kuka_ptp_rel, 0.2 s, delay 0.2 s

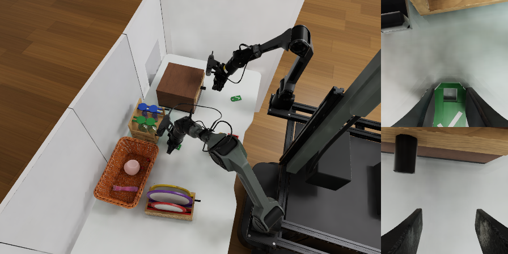R joints 2 91 -45 -4 26 0, 339 -296 105, 37 0 -93, 11 -99 4, 47. L joints -34 138 -102 12 44 -34, 455 49 14, 26 -3 -97, -10 -100 0, 29. Camera 206 568 1107, 15 -50 -85, -96 -29 0

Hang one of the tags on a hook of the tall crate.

R: PTP_REL {A1 -1.72, A2 -0.93, A3 2.67, A4 1.13, A5 2.96, A6 -8.66}
R: GRIP(47.7)
L: PTP_REL {A1 0.08, A2 -2.86, A3 0.72, A4 -1.33, A5 0.62, A6 1.48}
L: GRIP(0.0)
